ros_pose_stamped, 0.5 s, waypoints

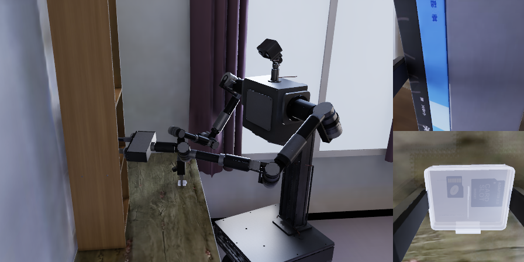R 508 -212 16, 0 1 -100, -43 -90 -1, 52. L 953 123 446, 83 -56 -1, 55 81 -22, 68. Base. Head -7 39. Camera 1243 1507 1006, -41 -85 -34, -90 43 0
right_pose: {position: {x: 0.5076, y: -0.2117, z: 0.0159}, orientation: {x: -0.976, y: 0.219, z: 0.002, w: 0.005}}
right_gripper: {position: 0.0521}
left_pose: {position: {x: 0.9528, y: 0.1226, z: 0.4459}, orientation: {x: 0.131, y: 0.697, z: -0.283, w: 0.646}}
left_gripper: {position: 0.0677}
base: {forward: 0.0000, left: 0.0000, turn_left: 0.000}
head: {pan: -0.119, tilt: 0.678}

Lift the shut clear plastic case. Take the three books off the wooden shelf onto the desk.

right_pose: {position: {x: 0.5048, y: -0.2183, z: 0.0449}, orientation: {x: -0.974, y: 0.225, z: 0.004, w: 0.002}}
right_gripper: {position: 0.0465}
left_pose: {position: {x: 0.9382, y: 0.1323, z: 0.4465}, orientation: {x: 0.130, y: 0.696, z: -0.283, w: 0.647}}
left_gripper: {position: 0.0502}
base: {forward: 0.0000, left: 0.0000, turn_left: -0.004}
head: {pan: -0.119, tilt: 0.676}
